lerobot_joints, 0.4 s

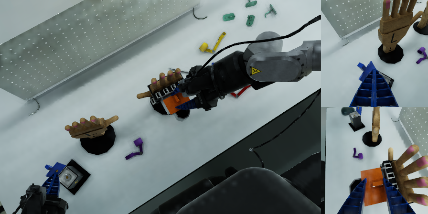R joints -44 -85 62 -119 70 -29 35, 328 -137 187, 19 67 -71, 97 -23 4, 34. L joints 22 84 -19 -117 -3 -6 35, 328 283 145, 64 -50 -58, -62 -78 -1, 0. Camera 189 9 1055, 17 -10 -98, -53 -85 0
{"right_j1.pos": -44.1, "right_j2.pos": -85.5, "right_j3.pos": 61.8, "right_j4.pos": -118.6, "right_j5.pos": 70.4, "right_j6.pos": -29.1, "right_j7.pos": 34.7, "right_grip.pos": 33, "left_j1.pos": 22.0, "left_j2.pos": 84.0, "left_j3.pos": -19.3, "left_j4.pos": -117.3, "left_j5.pos": -3.3, "left_j6.pos": -5.9, "left_j7.pos": 34.7, "left_grip.pos": 0}

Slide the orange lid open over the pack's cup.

{"right_j1.pos": -41.8, "right_j2.pos": -89.7, "right_j3.pos": 64.0, "right_j4.pos": -125.7, "right_j5.pos": 74.7, "right_j6.pos": -24.5, "right_j7.pos": 38.1, "right_grip.pos": 32, "left_j1.pos": 22.0, "left_j2.pos": 84.0, "left_j3.pos": -19.3, "left_j4.pos": -117.3, "left_j5.pos": -3.3, "left_j6.pos": -5.9, "left_j7.pos": 34.7, "left_grip.pos": 0}
